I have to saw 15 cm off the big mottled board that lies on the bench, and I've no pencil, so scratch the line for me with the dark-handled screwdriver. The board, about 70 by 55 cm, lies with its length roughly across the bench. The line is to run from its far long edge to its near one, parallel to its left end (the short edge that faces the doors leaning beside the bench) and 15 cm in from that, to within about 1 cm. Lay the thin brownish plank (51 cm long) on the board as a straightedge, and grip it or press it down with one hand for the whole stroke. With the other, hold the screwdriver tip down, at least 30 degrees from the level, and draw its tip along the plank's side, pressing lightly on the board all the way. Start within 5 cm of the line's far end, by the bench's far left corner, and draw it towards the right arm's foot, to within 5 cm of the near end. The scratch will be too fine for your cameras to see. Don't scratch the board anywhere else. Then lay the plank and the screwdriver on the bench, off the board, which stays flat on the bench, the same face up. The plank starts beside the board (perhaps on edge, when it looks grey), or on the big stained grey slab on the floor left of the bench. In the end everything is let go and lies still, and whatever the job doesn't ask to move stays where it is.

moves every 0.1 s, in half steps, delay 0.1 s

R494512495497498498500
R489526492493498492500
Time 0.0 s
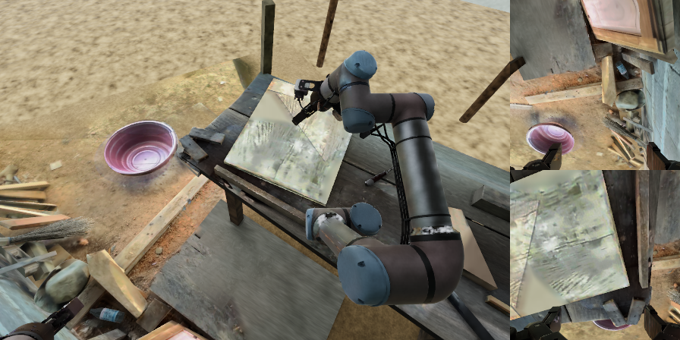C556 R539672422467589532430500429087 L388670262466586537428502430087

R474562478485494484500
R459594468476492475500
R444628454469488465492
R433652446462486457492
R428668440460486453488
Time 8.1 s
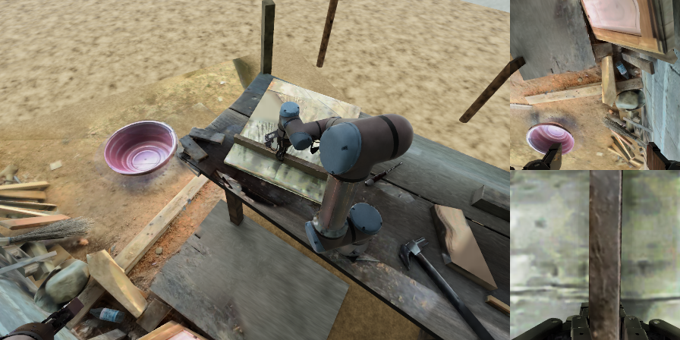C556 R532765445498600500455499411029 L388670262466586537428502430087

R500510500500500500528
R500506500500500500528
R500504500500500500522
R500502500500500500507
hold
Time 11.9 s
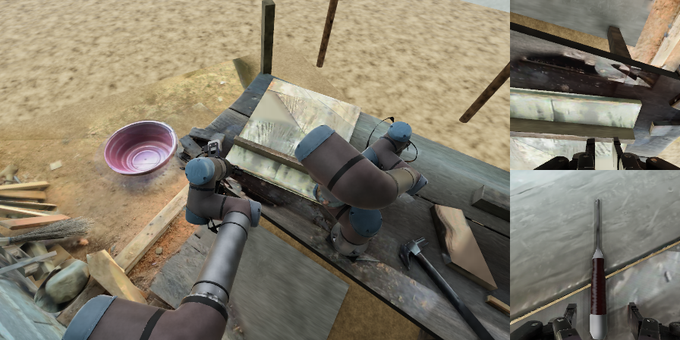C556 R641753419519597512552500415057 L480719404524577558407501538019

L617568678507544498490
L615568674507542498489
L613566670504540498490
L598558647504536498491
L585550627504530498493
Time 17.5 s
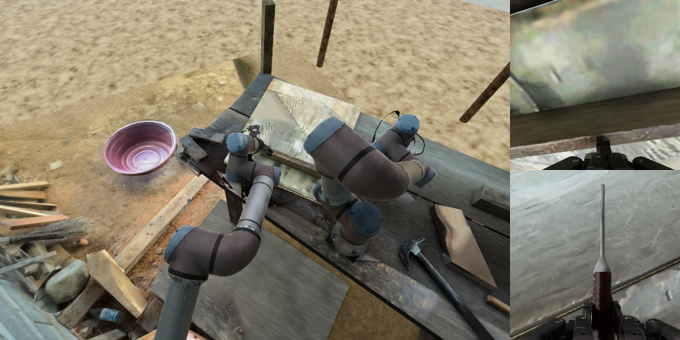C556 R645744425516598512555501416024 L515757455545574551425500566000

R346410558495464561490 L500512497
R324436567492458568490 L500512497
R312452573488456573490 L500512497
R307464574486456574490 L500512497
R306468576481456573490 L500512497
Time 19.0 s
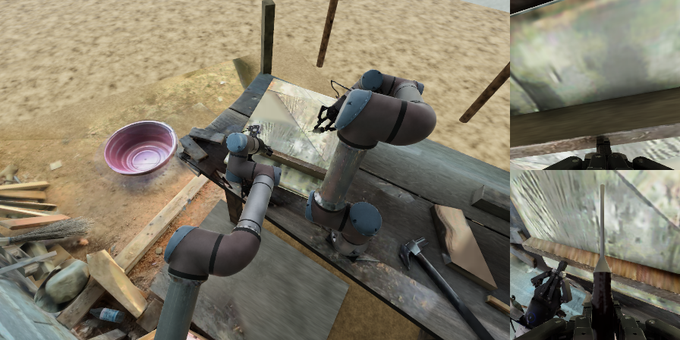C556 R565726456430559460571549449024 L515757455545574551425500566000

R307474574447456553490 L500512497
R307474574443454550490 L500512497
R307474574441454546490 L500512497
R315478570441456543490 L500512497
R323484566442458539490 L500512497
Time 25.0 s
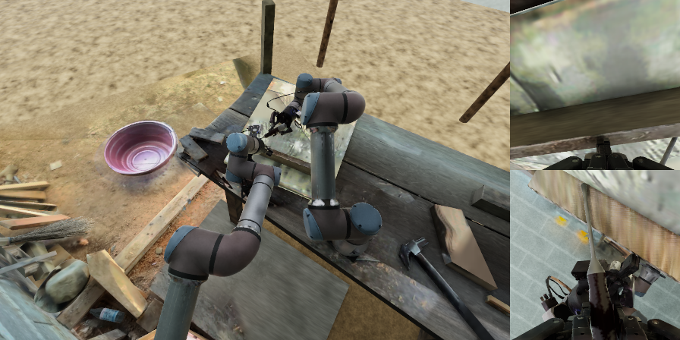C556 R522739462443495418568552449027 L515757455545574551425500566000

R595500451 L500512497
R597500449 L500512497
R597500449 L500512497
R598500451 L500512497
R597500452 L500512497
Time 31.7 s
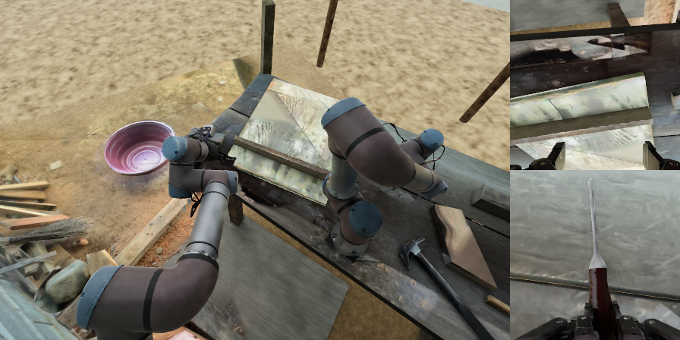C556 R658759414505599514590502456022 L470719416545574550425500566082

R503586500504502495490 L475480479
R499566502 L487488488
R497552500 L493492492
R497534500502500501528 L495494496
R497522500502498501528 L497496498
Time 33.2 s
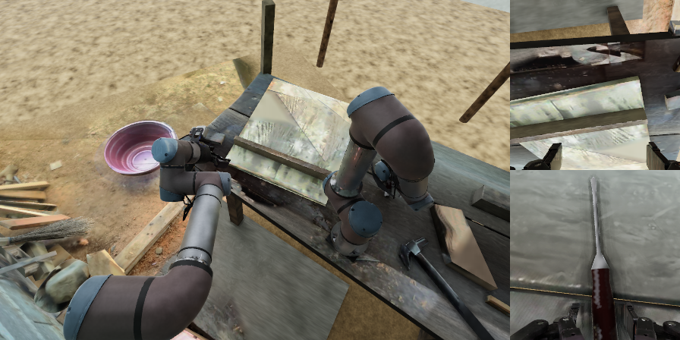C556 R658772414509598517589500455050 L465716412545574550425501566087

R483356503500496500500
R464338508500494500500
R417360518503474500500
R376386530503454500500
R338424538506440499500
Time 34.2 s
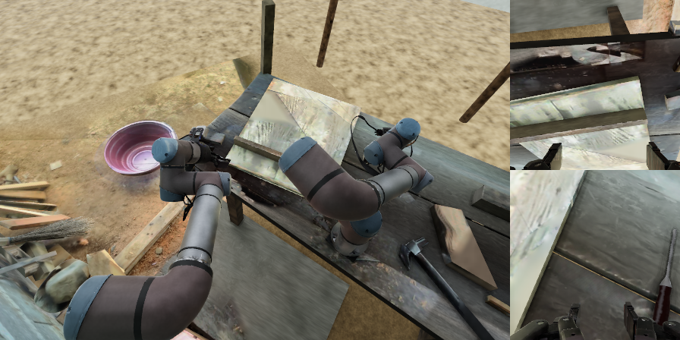C556 R627745423501598521600500492052 L465716412545574550425501566087

R287492547507426500500
R287492547506426502500
R287490547506424502500
R288490548506424502500
R288488548506424502505
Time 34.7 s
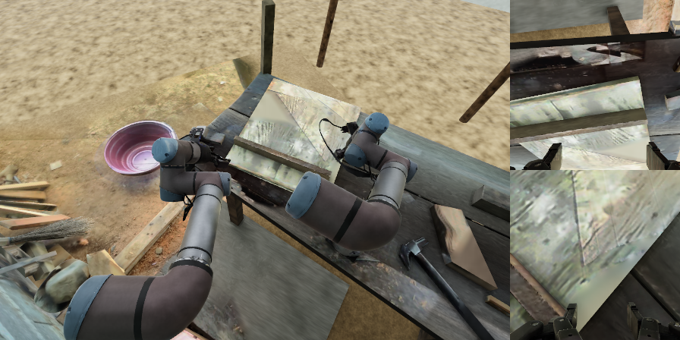C556 R595744430492597523595500531057 L465716412545574550425501566087

R288490548506426502505
R288490548505426504506
R288490548505426504506
R291490548505428504500
R294490547506428505500
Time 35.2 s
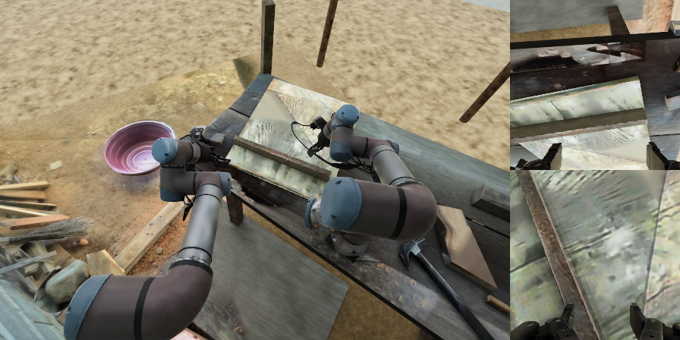C556 R564742438482596520576500565062 L465716412545574550425501566087

R316492541505436504500
R337492537504444505500
R374494529502456504500
R405494522503466502500
R438496514502478501500
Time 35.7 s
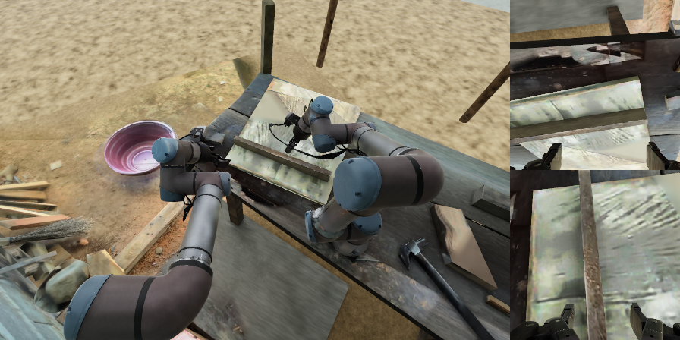C556 R536742444473595515550501587062 L465716412545574550425501566087

R463496510502486501500
R481496506502492501500
R490496503
R496496502
R499498502
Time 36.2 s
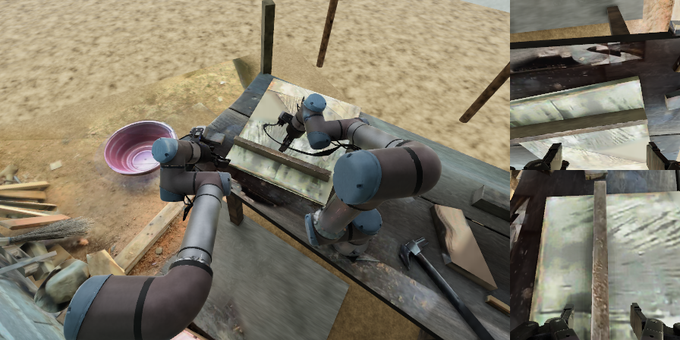C556 R531741445472595514545500589062 L465716412545574550425501566087

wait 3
R502512501494502491500
R502526501490502483500
R501558498482502464500
R502584497473502448500
R502606497475500449500
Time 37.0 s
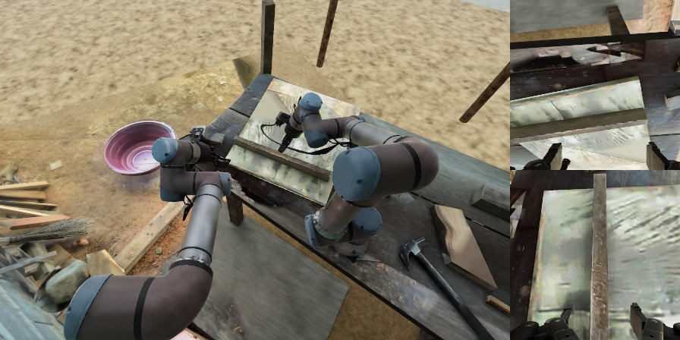C556 R531744446478597510545500589062 L465716412545574550425501566087

R502620497478500456500
R501612498485500469500
R501600498491500481500
R501578498495500489500
R501560498
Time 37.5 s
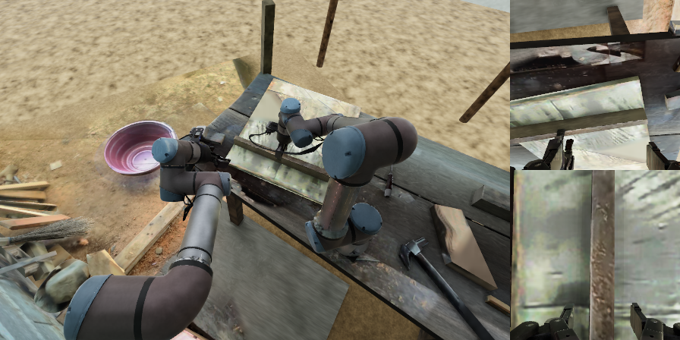C556 R531761446499600500545500589062 L465716412545574550425501566087

R501542496
R502526497
R502516497
R502510497
R502506497500500500460
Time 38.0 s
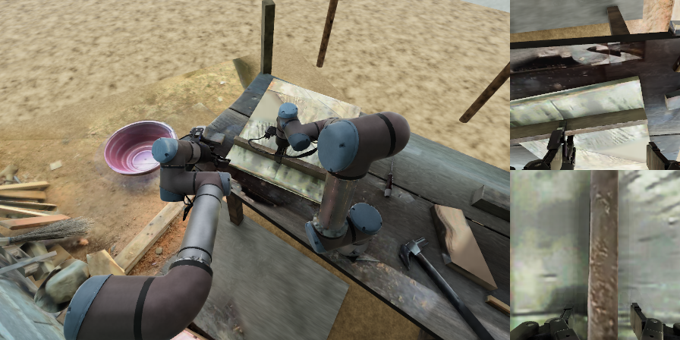C556 R531766446500600500545500589062 L465716412545574550425501566087

R502506497500500500460
R501504498500500500460
hold
R501500498500500500460
R500500500500500500466
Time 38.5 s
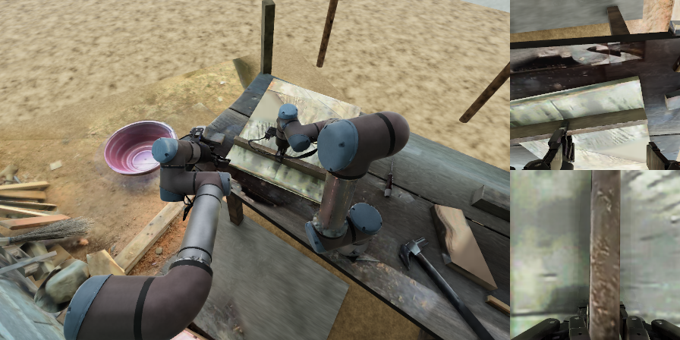C556 R531766445500600500545500589031 L465716412545574550425501566087

R500500500500500500470
R500500500500500500470
R500484500500500500470
R500470500
R506432499
R509396502
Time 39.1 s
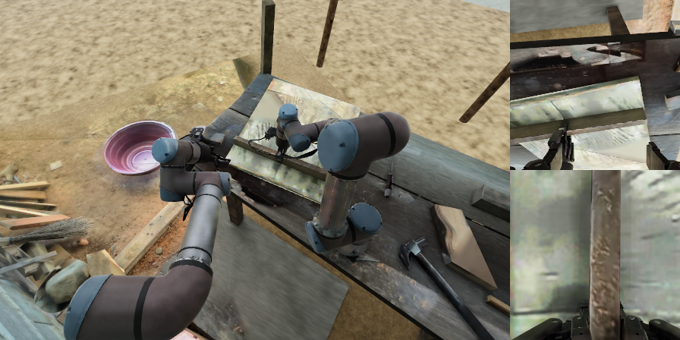C556 R532765445500600500545500589029 L465716412545574550425501566087

R549394504500520500490
R589404503500540500490
R634432504500560500490
R664456503500572500490
R683476500500580500490
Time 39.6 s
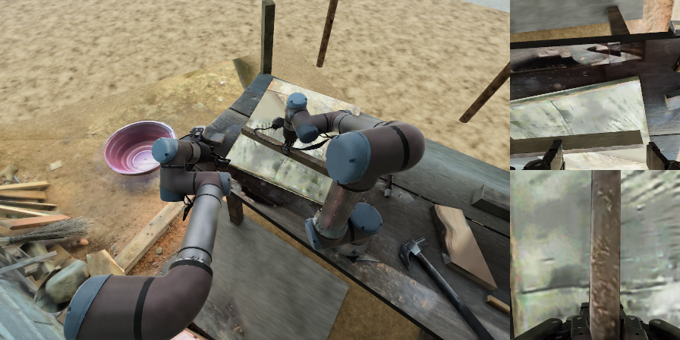C556 R541752446500600500557500582029 L465716412545574550425501566087

R693486500500584500490
R699492500500586500490
R702496499501586498490
R702496499501586498490
R702498499501586498490
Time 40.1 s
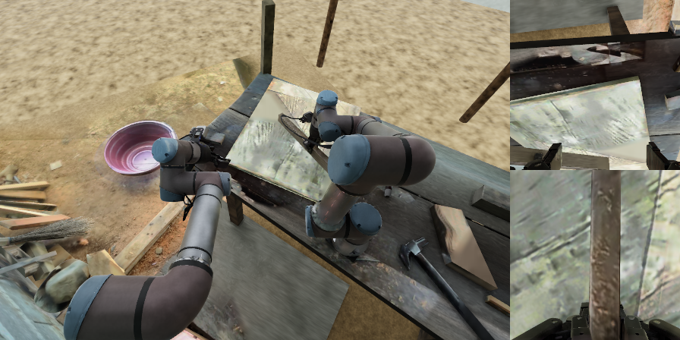C556 R570750446500600499586500551029 L465716412545574550425501566087

R702496499500586500490
R702496499502586501490
R703496500502586501490
R703498500502586501490
R703498500500586500490
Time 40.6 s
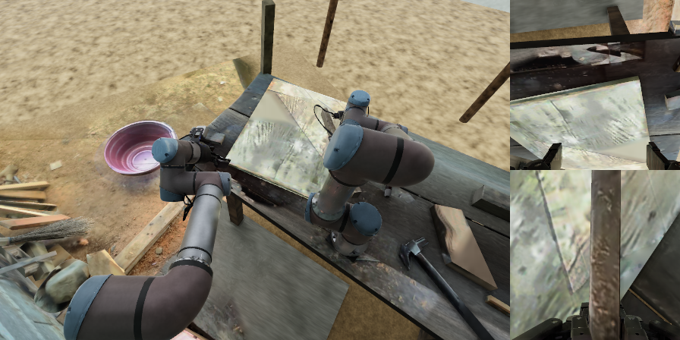C556 R604750446500600500600500504029 L465716412545574550425501566087

R702498502501586498490
R686510503501580498490
R670522501501574498490
R625550502501554498490
R586574501500536500490
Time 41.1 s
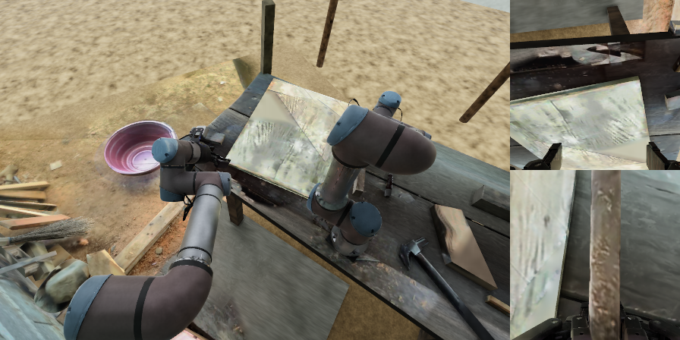C556 R631753446500600500593500463029 L465716412545574550425501566087

R549574501500520500490
R524568501500510500490
R512546501
R504528501
R503514500
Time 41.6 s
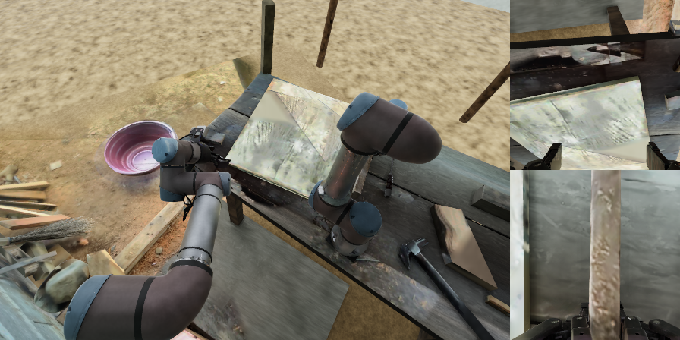C556 R637762446500600500589500455029 L465716412545574550425501566087

R502506501
hold
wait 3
R502512501
R502526501499500502490
R502536501
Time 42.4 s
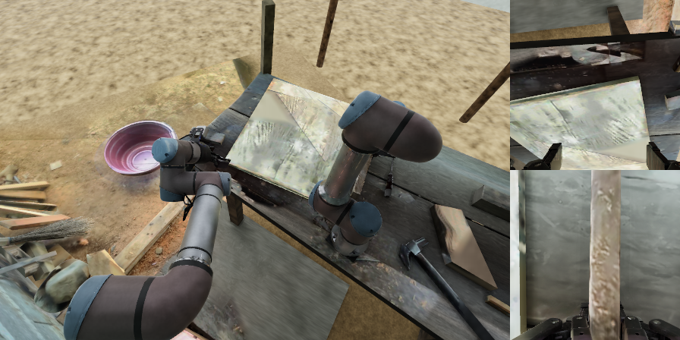C556 R638764447500600500589500455029 L465716412545574550425501566087

R500544500
R500540500
R500536500
R498526499499500502528
R498518499499500502528
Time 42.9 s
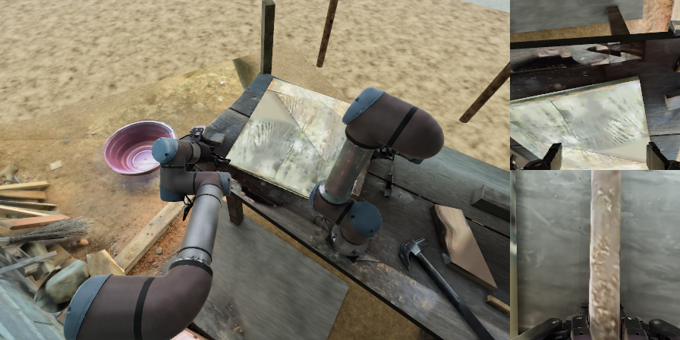C556 R638770447500600499589500455029 L465716412545574550425501566087

R498510499499500502528
R498506499500500500528
R498504499500500500522
R498502499500498500507
hold
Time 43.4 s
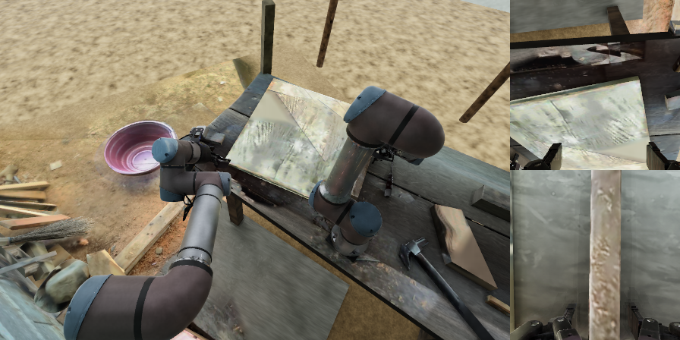C556 R638771447499600499589500455057 L465716412545574550425501566087

hold
R500484500
R500468500
R500428500
R502392501
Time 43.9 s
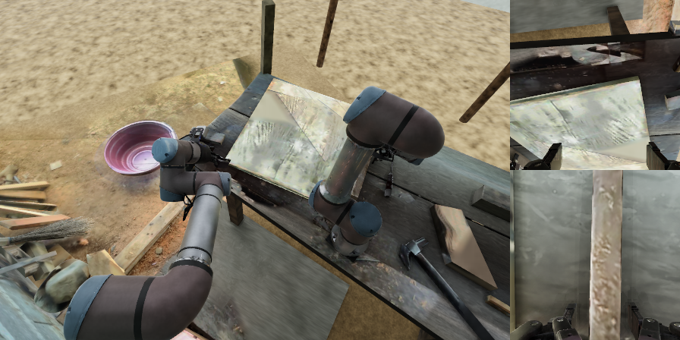C556 R638770446499600499590500455058 L465716412545574550425501566087

R502354501500502500516
R502326501500502500516
R500324500500502500526
R500330500500500500526
R500364500501500498516
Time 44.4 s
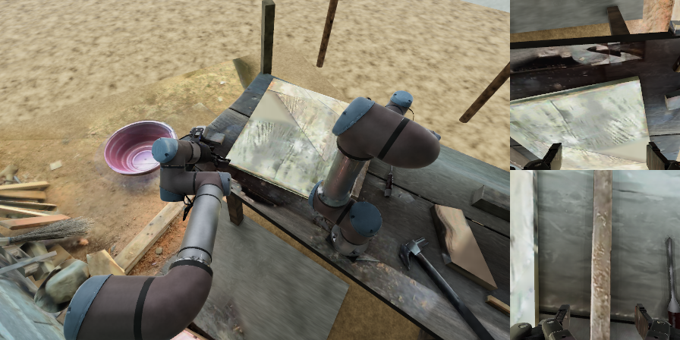C556 R638749446499600499589500455072 L465716412545574550425501566087

R500394500501500498514
R500430500501500498505
R500458500
R500476500
R500486500
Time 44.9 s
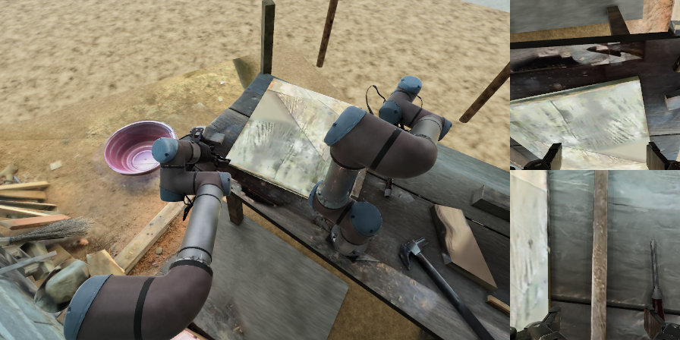C556 R638734446499600499589500455087 L465716412545574550425501566087

R500492500
R500494500
R500496500
hold
hold
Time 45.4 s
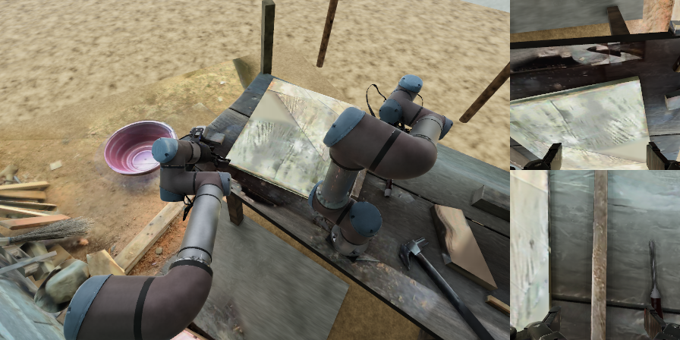C556 R638733446500600499589500455087 L465716412545574550425501566087

hold
hold
hold
hold
hold
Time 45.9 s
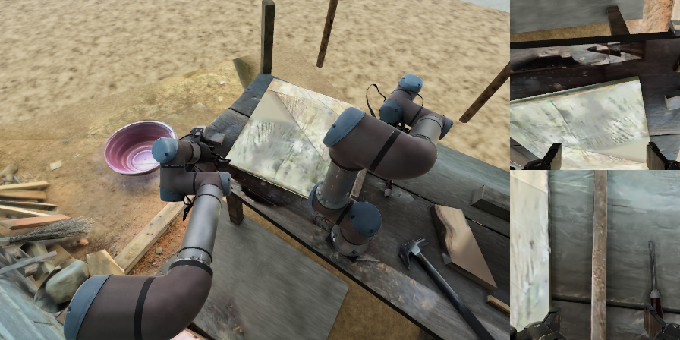C556 R638733446500600499589500455087 L465716412545574550425501566087

hold
hold
hold
hold
hold
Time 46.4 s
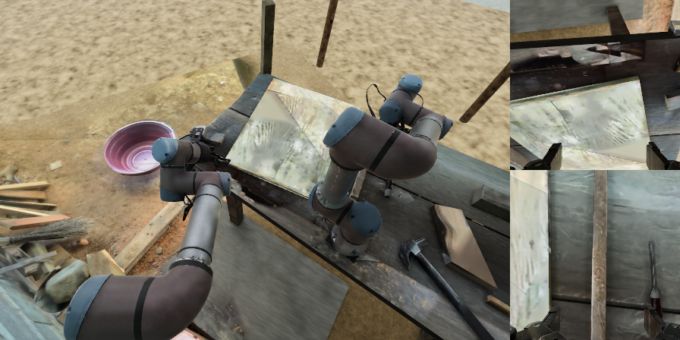C556 R638733446500600499589500455087 L465716412545574550425501566087

hold
hold
hold
hold
hold
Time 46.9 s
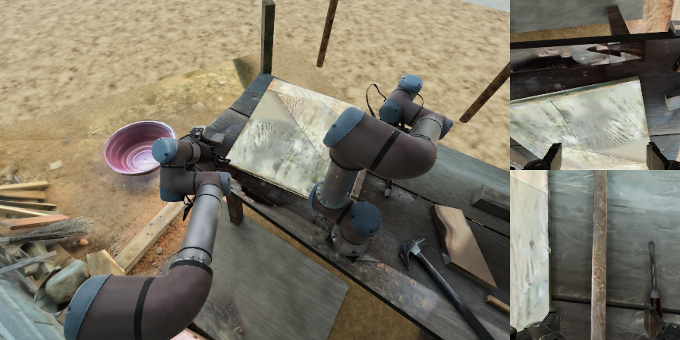C556 R638733446500600499589500455087 L465716412545574550425501566087

done
